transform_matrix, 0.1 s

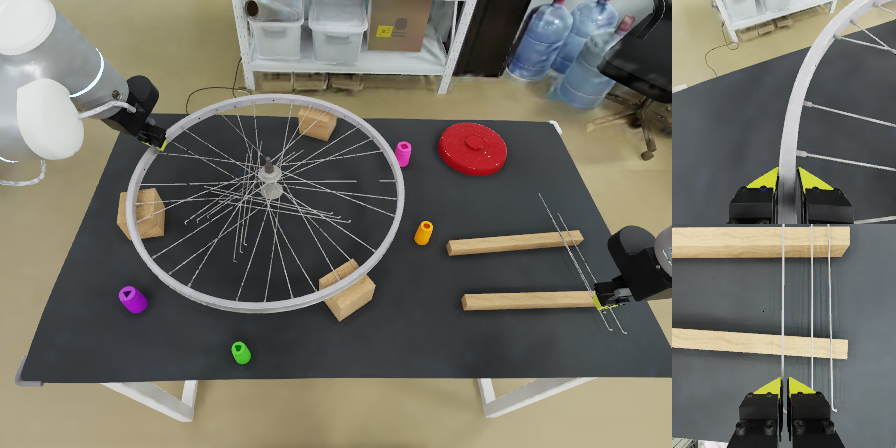R 418 -494 83, 8 1 -100, 10 -99 -1, 4. L 797 388 84, 32 -13 -94, -39 -92 0, 14. Camera 150 15 722, 56 -4 -83, -1 -100 4
right matrix: 0.992 0.105 0.077 0.418 0.104 -0.995 0.014 -0.494 0.078 -0.006 -0.997 0.083; gripper: 0.004
left matrix: 0.866 -0.386 0.317 0.797 -0.362 -0.923 -0.133 0.388 0.344 0.001 -0.939 0.084; gripper: 0.014

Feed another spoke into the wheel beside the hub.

right matrix: 0.965 0.242 0.101 0.468 0.241 -0.970 0.020 -0.467 0.103 0.005 -0.995 0.128; gripper: 0.000
left matrix: 0.867 -0.385 0.318 0.797 -0.361 -0.923 -0.134 0.388 0.345 0.001 -0.939 0.084; gripper: 0.000
